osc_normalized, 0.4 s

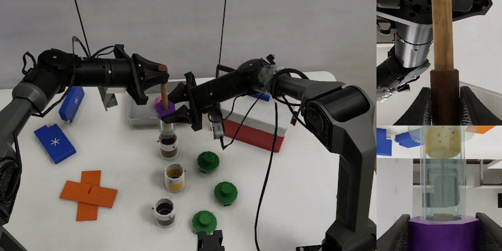R 361 25 195, 1 90 -44, -100 0 -1, 46. L 360 34 326, 27 -88 -39, 96 29 0, 20. Camera -211 34 919, 58 -6 -81, -10 -99 0

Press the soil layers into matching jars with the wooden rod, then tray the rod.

[-0.187, 0.026, 0.010, 0.006, 0.009, 0.053, 1.00, -0.183, 0.015, 0.013, -0.002, 0.005, -0.022, 1.00]
